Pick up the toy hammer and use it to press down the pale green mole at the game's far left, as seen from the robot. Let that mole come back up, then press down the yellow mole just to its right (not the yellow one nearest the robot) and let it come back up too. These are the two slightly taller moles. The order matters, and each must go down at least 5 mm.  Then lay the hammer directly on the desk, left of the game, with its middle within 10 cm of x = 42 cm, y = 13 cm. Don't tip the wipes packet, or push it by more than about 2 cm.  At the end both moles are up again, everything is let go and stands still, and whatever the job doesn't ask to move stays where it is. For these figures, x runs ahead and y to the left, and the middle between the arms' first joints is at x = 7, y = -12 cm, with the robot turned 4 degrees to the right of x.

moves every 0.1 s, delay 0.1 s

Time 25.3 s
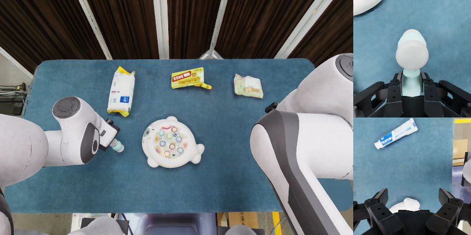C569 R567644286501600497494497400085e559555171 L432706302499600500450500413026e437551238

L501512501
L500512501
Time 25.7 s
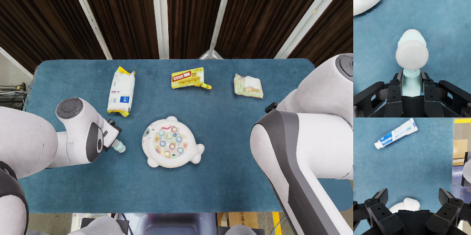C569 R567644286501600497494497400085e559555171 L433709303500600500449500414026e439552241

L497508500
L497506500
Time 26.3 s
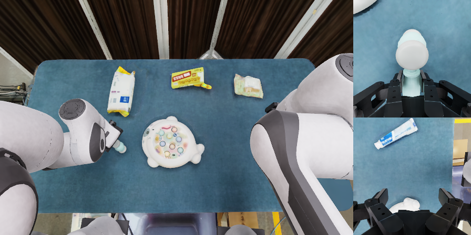C569 R567644286501600497494497400085e559555171 L433711303500600500449499414026e440554244

L497502500
L497502500
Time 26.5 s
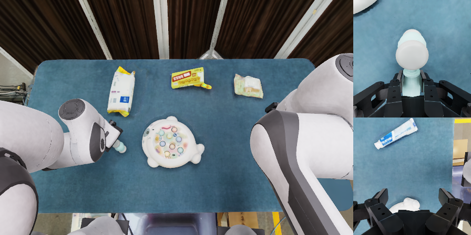C569 R567644286501600497494497400085e559555171 L433711303500600500449500414026e440554244

L498501500
hold
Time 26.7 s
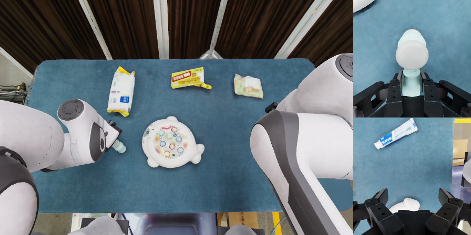C569 R567644286501600497494497400085e559555171 L432711303500600500449500414026e440554244

hold
hold
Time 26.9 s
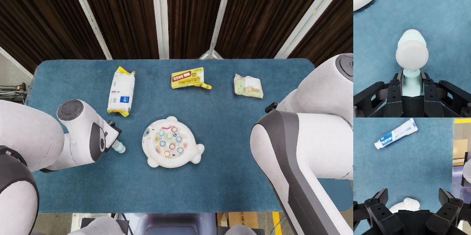C569 R567644286501600497494497400085e559555171 L432711303500600500449500414026e440554245

L500499500500500500533
L500499500500500500533
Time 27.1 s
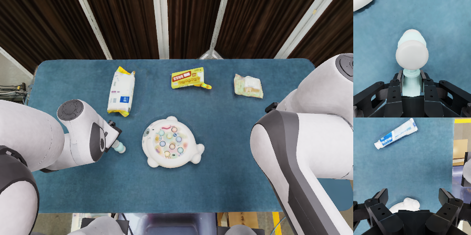C569 R567644286501600497494497400085e559555171 L432711303500600500449500414026e440554245

L500500500500500500533
L500500500500500500524
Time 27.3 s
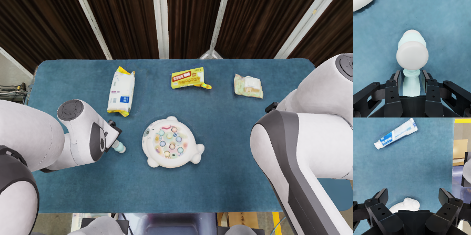C569 R567644286501600497494497400085e559555171 L432711303500600500449500414041e440554245

L500500500500500500512
hold
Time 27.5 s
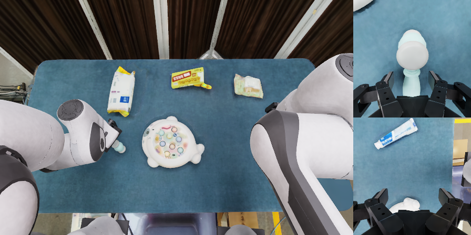C569 R567644286501600497494497400085e559555171 L432711303500600500449500414059e440554245

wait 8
L500489499
L500478499
L500460499
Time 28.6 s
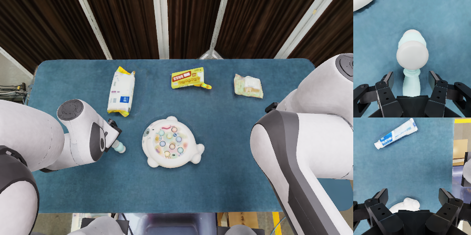C569 R567644286501600497494497400085e559555171 L432711303500600500449500414059e440554244

L502444498
L504433496
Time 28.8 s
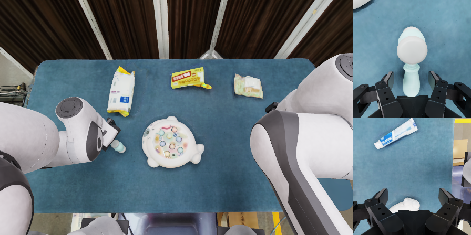C569 R567644286501600497494497400085e559555171 L431708304499600500448499414059e438552241

L505428494
L504445492
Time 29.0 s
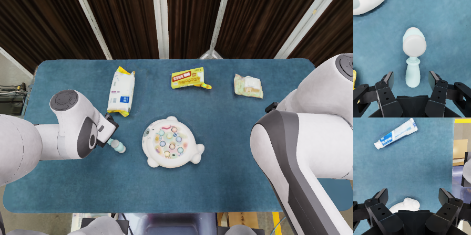C569 R567644286501600497494497400085e559555171 L432700305500600499448499414059e435550232

L500464490
L497483489
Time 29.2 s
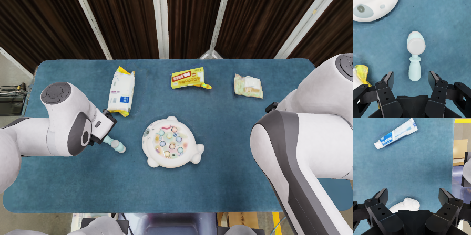C569 R567644286501600497494497400085e559555171 L433691306501600500448501414059e432548223

L496495487
L496499487
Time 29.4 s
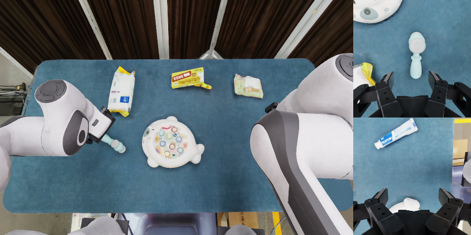C569 R567644286501600497494497400085e559555171 L433689306502600501448502414059e431548220

L496499488
L496497491
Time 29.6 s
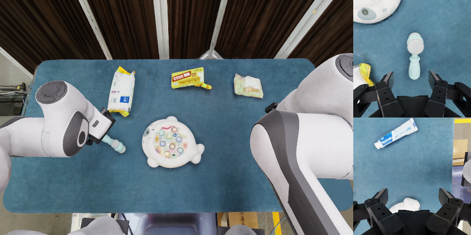C569 R567644286501600497494497400085e559555171 L433689305501600500449501414059e431548220

L497495494
L499494496
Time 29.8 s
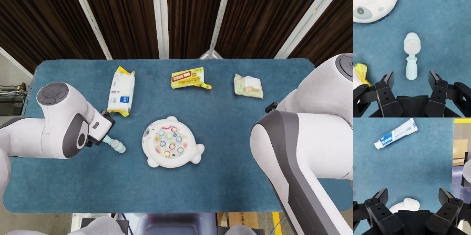C569 R567644286501600497494497400085e559555171 L432690303500600500449500414059e431548219

L500495498
L501497499
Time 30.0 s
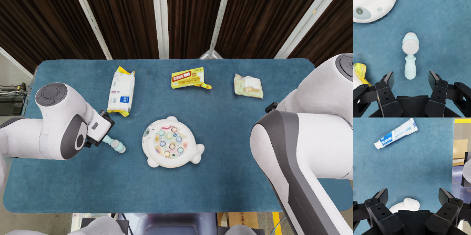C569 R567644286501600497494497400085e559555171 L432689303500600500449500414059e430548218

hold
hold
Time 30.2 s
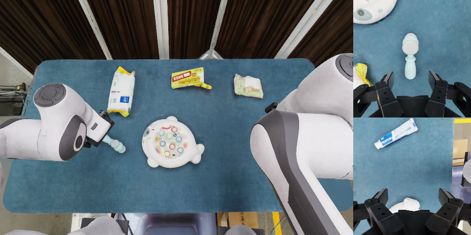C569 R567644286501600497494497400085e559555171 L432688302501600501449501414059e430548216

L499502501
L499502501
